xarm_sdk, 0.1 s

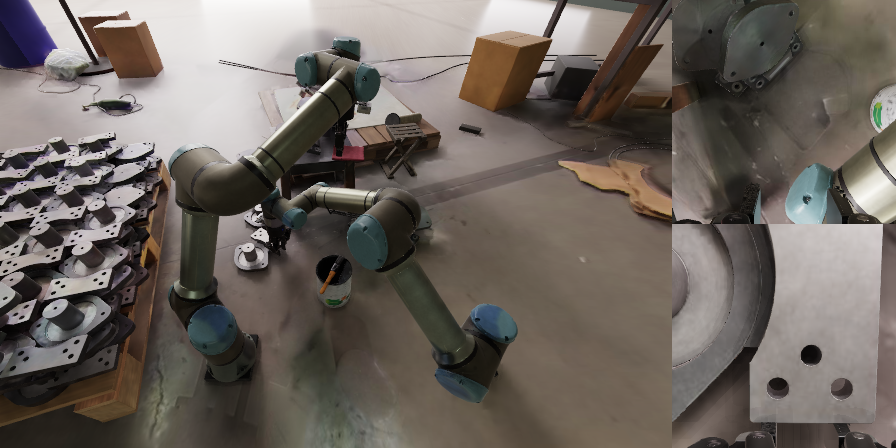R 430 276 30, 0 0 -100, 80 -60 -1, 30. L 515 27 455, -4 4 -100, -99 11 4, 41. Camera -340 57 954, 71 -1 -71, -2 -100 0
right.set_servo_cartesian([429.7, 276.1, 30.3, -179.7, 0.1, 53.3])
right.set_gripper_position(296)
left.set_servo_cartesian([515.3, 27.2, 454.9, 177.6, 2.3, -96.2])
left.set_gripper_position(402)

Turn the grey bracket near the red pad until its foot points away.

right.set_servo_cartesian([440.0, 279.6, 31.2, -179.6, 0.0, 57.1])
right.set_gripper_position(288)
left.set_servo_cartesian([515.5, 27.0, 454.6, 177.6, 2.3, -96.2])
left.set_gripper_position(403)
